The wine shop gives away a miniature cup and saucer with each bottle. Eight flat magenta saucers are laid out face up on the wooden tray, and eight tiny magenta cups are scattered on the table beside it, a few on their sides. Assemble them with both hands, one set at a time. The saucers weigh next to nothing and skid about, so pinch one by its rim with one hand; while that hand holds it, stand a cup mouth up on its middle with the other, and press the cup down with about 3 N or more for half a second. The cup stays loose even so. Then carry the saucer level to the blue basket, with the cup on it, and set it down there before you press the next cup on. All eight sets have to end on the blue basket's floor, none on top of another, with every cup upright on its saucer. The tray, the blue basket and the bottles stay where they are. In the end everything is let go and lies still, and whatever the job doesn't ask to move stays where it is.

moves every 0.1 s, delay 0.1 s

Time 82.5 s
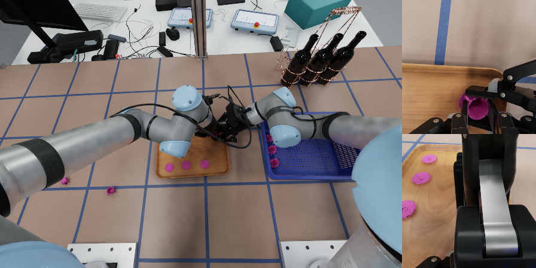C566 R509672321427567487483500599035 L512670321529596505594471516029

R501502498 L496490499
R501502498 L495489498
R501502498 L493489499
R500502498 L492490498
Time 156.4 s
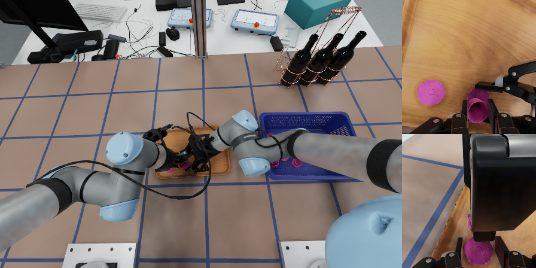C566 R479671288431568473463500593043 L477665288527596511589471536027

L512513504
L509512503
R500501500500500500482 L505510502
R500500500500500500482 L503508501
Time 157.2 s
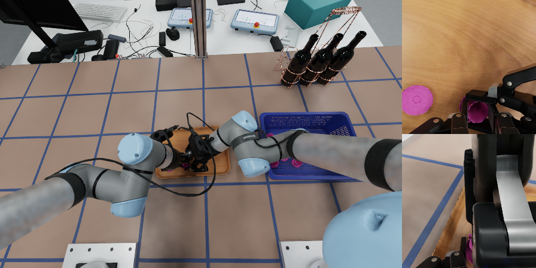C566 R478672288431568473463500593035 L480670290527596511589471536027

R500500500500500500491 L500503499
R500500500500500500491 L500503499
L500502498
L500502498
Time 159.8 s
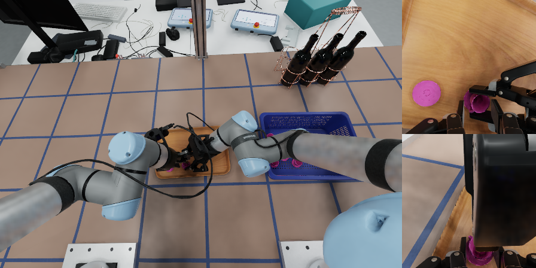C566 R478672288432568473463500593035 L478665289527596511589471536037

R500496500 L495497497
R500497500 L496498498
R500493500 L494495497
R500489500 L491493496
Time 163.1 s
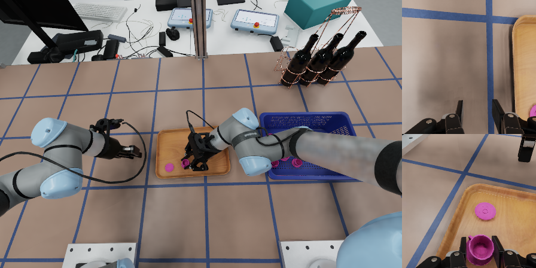C566 R479668288431568473463500593035 L427666297532594508595468498039

L422499493510517496500
L422499490511516496500
L423498487513516497500
L425497484514516497500
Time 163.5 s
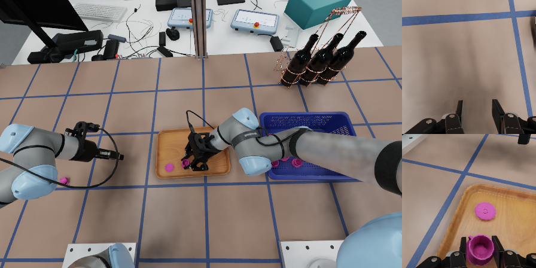C566 R479668288431568473463500593035 L409666295537593510592465482039

L426497481515515497500
L429496478515515498500
L431496476516514498500
L434495475517514499500
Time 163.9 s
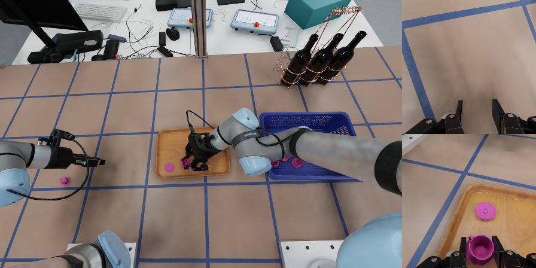C566 R479668288431568473463500593035 L391666291541590516588466466039

L436495473517513500500
L439494472518512501500
L442494471518511502500
L446493471518511502500
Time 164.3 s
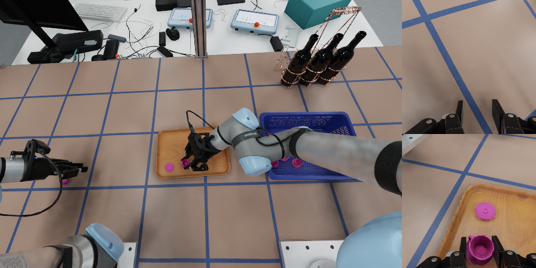C566 R479668288431568473463500593035 L376665284543587524583471452039

L450493471517510503500
L454493471516509503500
L457493472516508504500
L460494473515507505500
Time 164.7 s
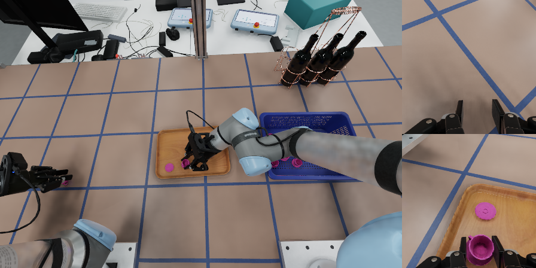C566 R479668288431568473463500593035 L365664278544584531579479443039

L464494474514506505500
L468494476513506505500
L472494478511505505500
L477495481510504504500
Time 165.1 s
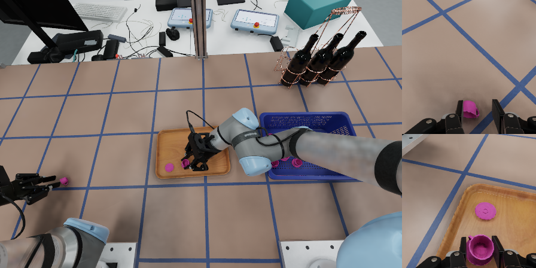C566 R479668288431568473463500593035 L355663272543581539577490437039

L480495484508503504500
L484496487507502503500
L489497491505502502500
L492497494503501502500
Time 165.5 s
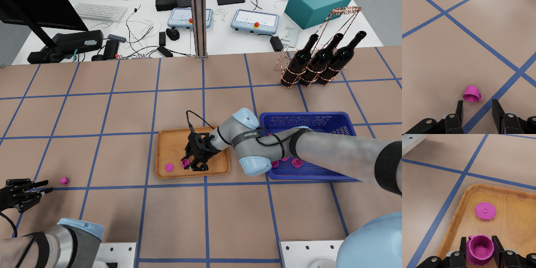C566 R479668288431568473463500593035 L350662267542579544575498433039

L496498497
L497498499
L498498500
hold
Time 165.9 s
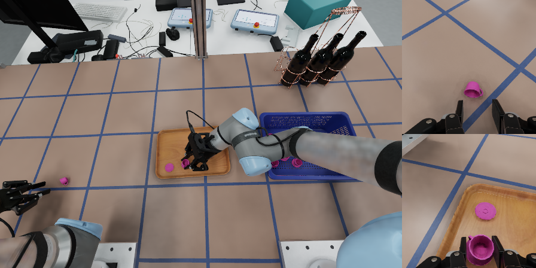C566 R479668288431568473463500593035 L349662266541579546574500433039

hold
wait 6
R506497505500501500490
R523490519500504500490
R550480538500509499490
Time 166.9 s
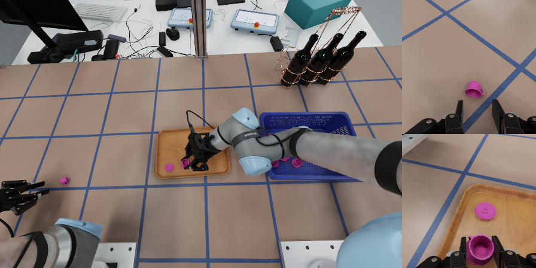C566 R479668288431568473464500593035 L348661266541579546574500433039

R583467556500515499490
R616456568500520499490
R599463555500517499490
R619456554500520500490
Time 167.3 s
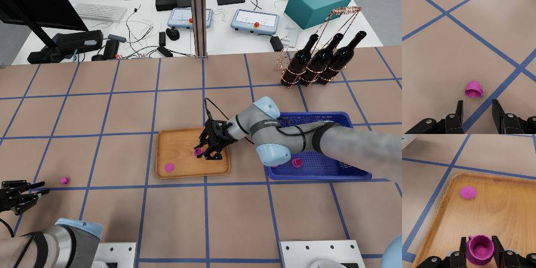C566 R496661300429568480474501596035 L348661266541579546574500433039

R589468536500515500490
R611460535500518500490
R628454529500521500490
R607462521500518500490
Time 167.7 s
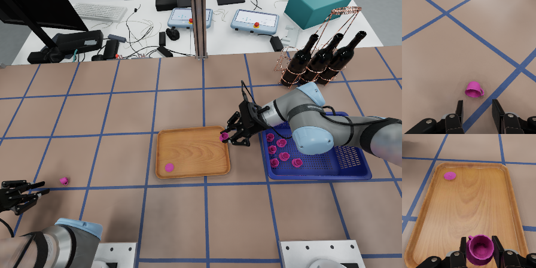C566 R521652312427568491488500599035 L348661266541579546574500433039

R618457513500520500490
R618456503500521500490
R617456496500521501490
R605460491500520501490
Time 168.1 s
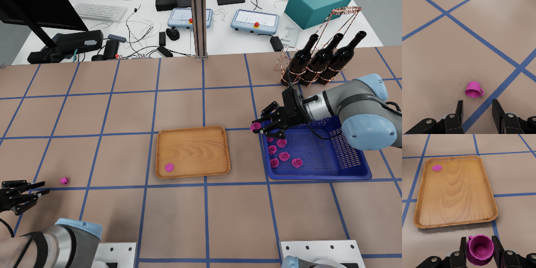C566 R550641316427568503505500600035 L348661266541579546574500433039

R580469489500516501490
R553480491500511500490
R530488493500506500490
R515494496500503500490
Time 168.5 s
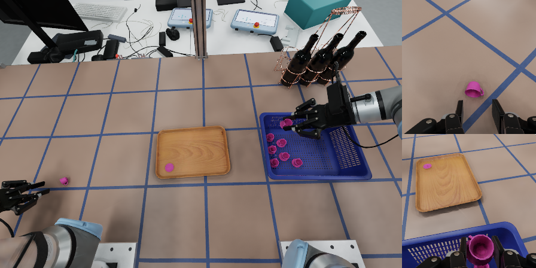C566 R571633314428568514519500598035 L348661266541579546574500433039

R507497498
R503499499
hold
hold
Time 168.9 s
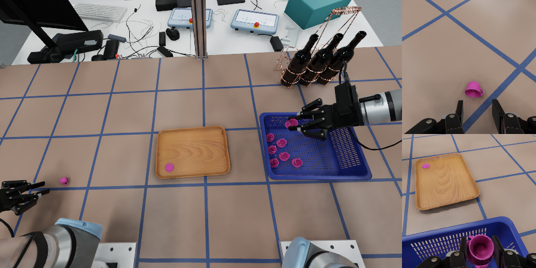C566 R573632314428568515521500598035 L348661266541579546574500433039

R505509502
R517530509500502500490
R532560515500505500490
R545588518500508500490
R552606515500509500490
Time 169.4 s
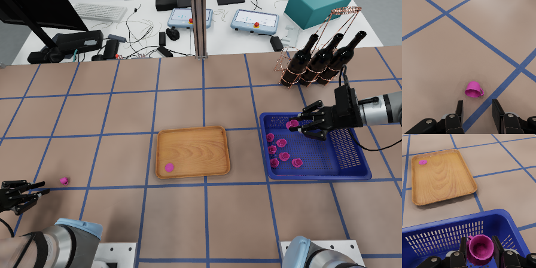C566 R576636315428568516522500598035 L348661266541579546574500433039

R550608510500509500490
R539591504500508500490
R526564501500505500490
R515539499500503500490
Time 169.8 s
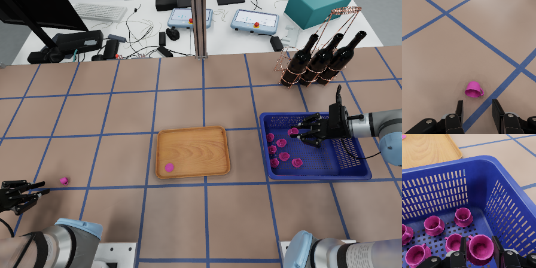C566 R589662319430568522530500595035 L348661266541579546574500433039

R507521499
R503510500
R501505500
R500503500
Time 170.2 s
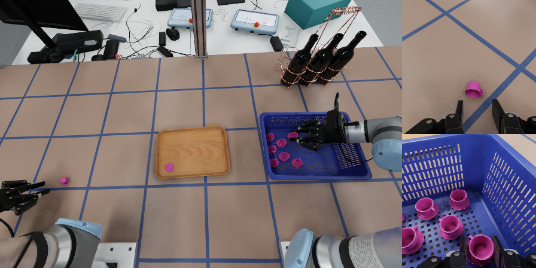C566 R592669318430568523531500595035 L348661266541579546574500433039

hold
hold
hold
hold
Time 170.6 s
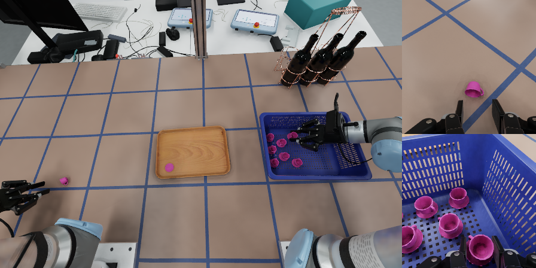C566 R592670318430568523532500595035 L348661266541579546574500433039

hold
R499501500 L502505503500503500507
R499504500 L503510506500507500507
R499506501 L505514509500510500507
R500505501 L505517511500512500507
R500504501 L506518513500513500500
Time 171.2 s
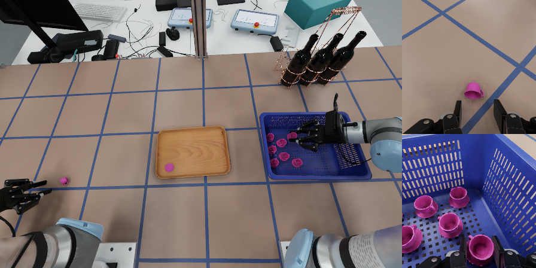C566 R592671318430568523531500595034 L349663266543579544572500431043

R500502500 L506519513500513500500
L507519512500510500500
L508520511500507500500
L510520511500504500500
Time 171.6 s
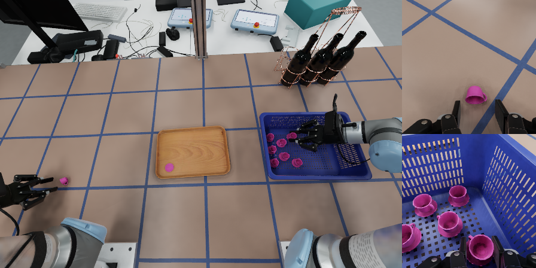C566 R592671319430568523531500595034 L351668270547579539564500423046

L508516508
R500500500500500500514 L507512506
R500500500500500500509 L505507504
R500495501500500500509 L503504502
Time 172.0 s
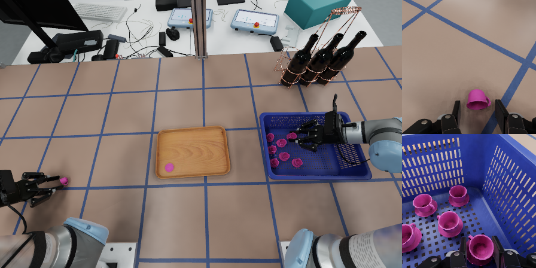C566 R592671318430568523531500595034 L352671272548579538562500421046

R500490501500500500509 L502502501
R502485500500500500509 L501501501500500500473
R504481500 L501501501500500500473
R506480499 L501501501500500500473
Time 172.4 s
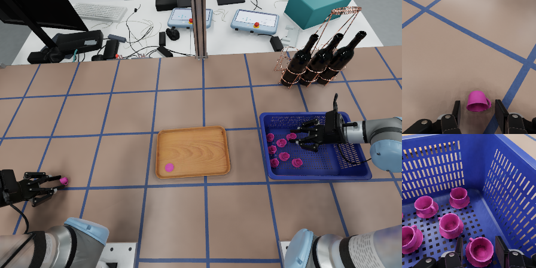C566 R591670318430568523531501595043 L353672272548579538561500421046

R507479499 L500500500
R503480498 L500498500495500506482
R499481498 L500496499490500512493
R495482498 L500494499486500518493
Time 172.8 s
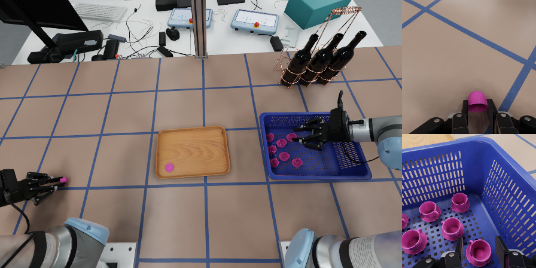C566 R592666318430567523532501595043 L353672272548579538562500421026

R493483498 L499493499483500522493
R491483498 L498493500482500525490
R489484497 L498494500481500526490
R489484498 L498494500481500526490
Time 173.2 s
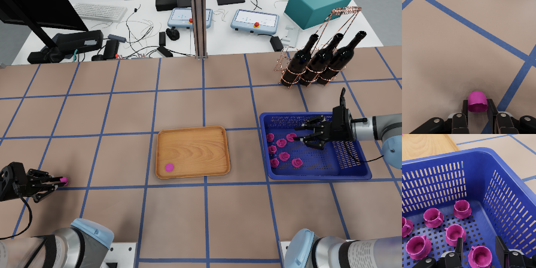C566 R591661317430568523532500595043 L353671272534591525561499421026

R489484497 L498495499480499526490
R489484498 L498495499480499526490
R489484497 L498495499480499527490
R488484497 L497495500481500527490
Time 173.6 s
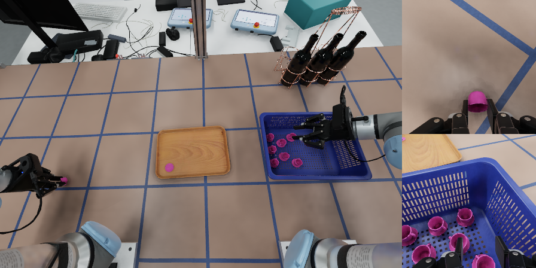C566 R589658317430568523532500595043 L353671272513599509561499421026

R488484497 L497496500481500527490
R488484497 L498497500481500527490
R489484498 L498498500481500526490
R489484498 L497497501481500526490
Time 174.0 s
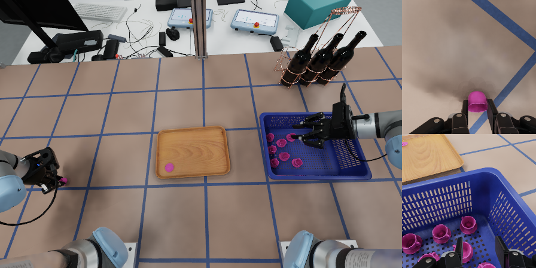C566 R586654316430568523532500595043 L353670272491599492562499421026

R489484497 L497497501480500526490
R488484497 L497498501480500527490
R488484497 L498499501480500527490
R488484497 L498500501480501527490
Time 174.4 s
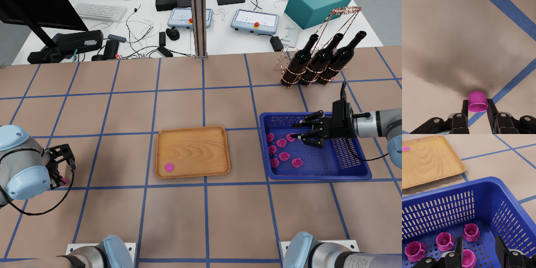C566 R583650316430568523532500595043 L353670271471593476562499422026

R489484497 L498501501480501527490
R489484497 L498501501485501520490
R489484497 L499501502490501514490
R489484497 L499501502495500508490
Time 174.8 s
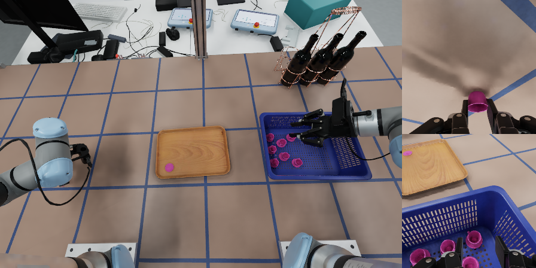C566 R581647315430568523532500595043 L353671271453580462562499421026

R488484498 L499500501498500504490
R488484498 L499499501499500502514
R488484498 L499499501500500501513
R488484497 L501494502500500500513
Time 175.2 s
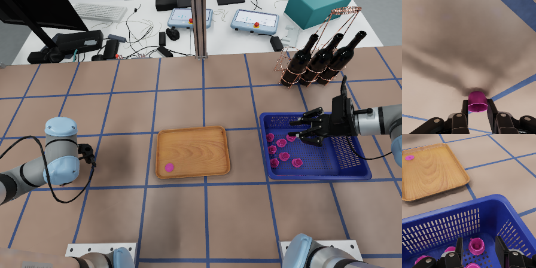C566 R578643314430568523532500595043 L353671272449576460562500421026

R489484497 L502490503500500500513
R489484497 L502488503503496495510
R489484497 L501486503506492489500
R489484498 L500489502509487484500
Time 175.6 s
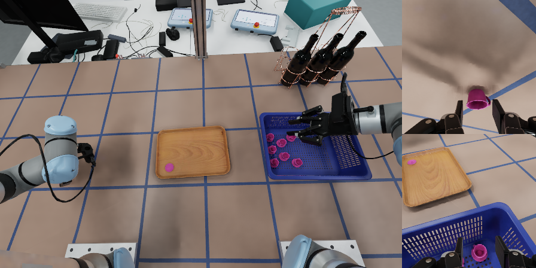C566 R575639314430568523532500595043 L353669272450577460562500422039

R489484498 L498491501511485480500
R489484498 L498493501512483479500
R489484498 L498494501512483478500
R489483498 L498494502513482477500
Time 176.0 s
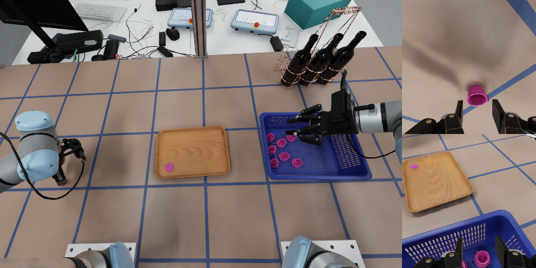C566 R572636313430568523532500595043 L353668272467586461571496429039

R489484498 L498495502513483478500
R492487499 L498495502510487483500
R492488499 L498496502510487484500
R493488499 L498496502509488485500
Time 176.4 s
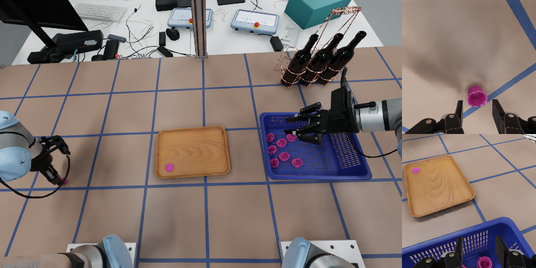C566 R570633312430568523532500595043 L353667272488594467579489439039

R493489499 L498497501508489486500
R493489499 L498497501508489486500
R494489499 L498497501508490486500
R494490499 L498497501507490487500
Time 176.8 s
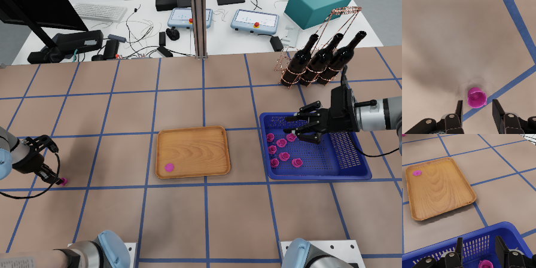C566 R568630312430568523532500595043 L353667273502596473582483446039

R495491499 L498497502507491488500
R495492499 L498497502506492490500
R495492499 L498497501506493491500
R496492499 L498497501505493491500
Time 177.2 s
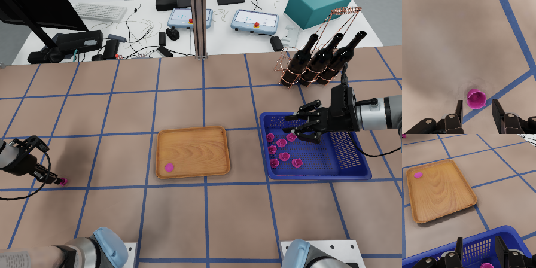C566 R567628312430568523532500595043 L352666273514597479584477451039

R496493500 L498498501505494492500
R496493500 L498498501505494493500
R497494500 L498498501504495493500
R497495500 L499498501504496494500
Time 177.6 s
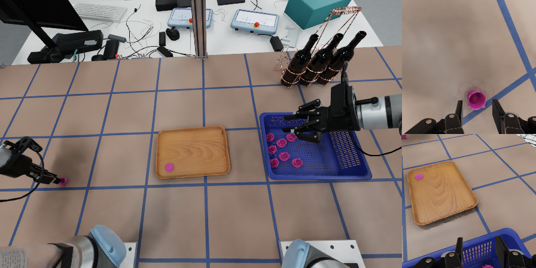C566 R566627311430568523532500595043 L352666273522596483585473455039

R496492499 L498495501503497496500
R494490499 L497492501502498498500
R494490499 L497493501
R495492500 L498493501
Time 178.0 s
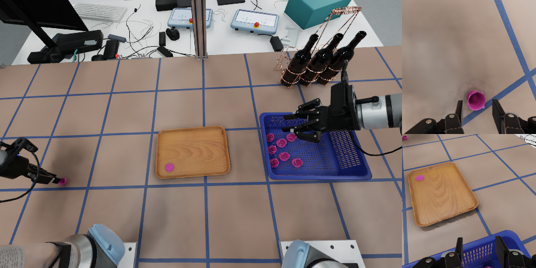C566 R565626311430568523532500595043 L352665273526596486585471457039

R497495500 L498495501
R499497500 L499497500
R499498500 L499498500
R500498500 L499498500
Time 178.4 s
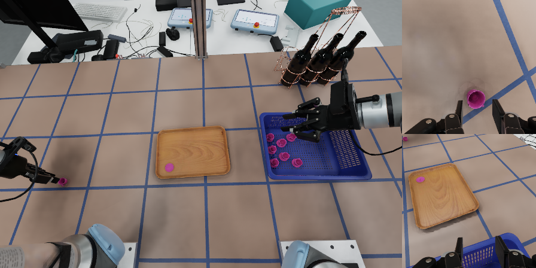C566 R564625311430568523532500595043 L352664273526596487585471457039

L499498500
hold
hold
hold
hold
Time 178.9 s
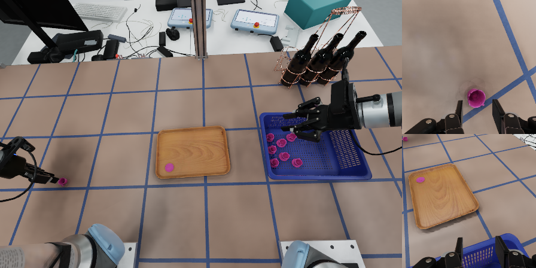C566 R564624311430568523532500595043 L351664273526596487586471457039

hold
L502506500500502500500
L505512499500503500500
L506516499500504500500
L508520498499504499500
L507520497
L507520497
